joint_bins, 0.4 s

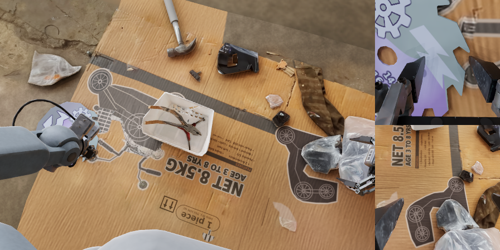R joints -54 25 4 90 13 3 -58, 426 -282 262, 24 60 -76, 97 -12 21, 100. L joints 23 -28 69 -84 -80 22 -22, 342 411 23, 26 10 -96, -32 -93 -19, 51. Camera 97 22 1197, 32 9 -94, 26 -97 0

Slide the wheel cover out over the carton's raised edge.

128 128 128 128 128 128 128 255 124 141 131 107 143 132 122 127
